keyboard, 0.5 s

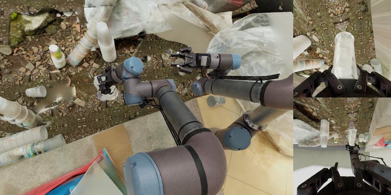R 245 678 401, -99 16 4, -4 0 -100, 48. L -111 849 318, -53 85 4, -8 0 -100, 74. Camera 1125, 16 95 28, 99 -16 0

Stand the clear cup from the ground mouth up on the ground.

R> x1 L> d76 r58 w46 k3 q1 l37 x39
